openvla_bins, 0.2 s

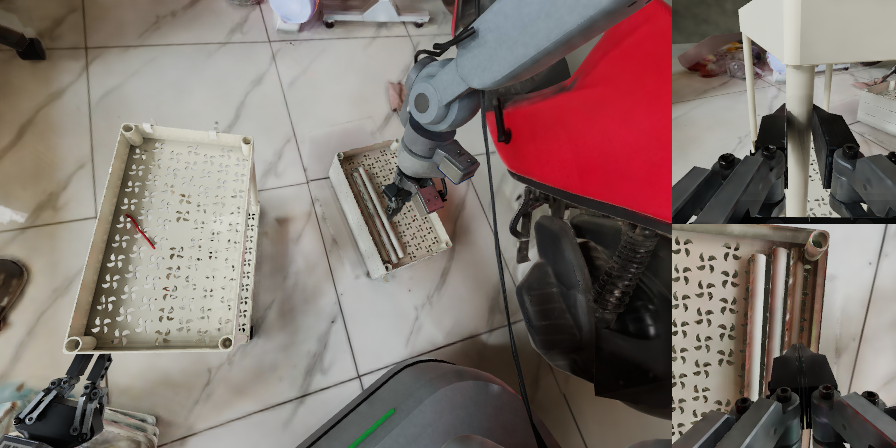R 117 -14 674, -14 56 82, -83 38 -40, 2. L -320 159 426, 25 -90 37, 95 30 9, 14. Camera 772, 19 -32 -93

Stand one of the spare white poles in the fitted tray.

137 133 137 120 139 131 30 128 128 128 128 128 128 0
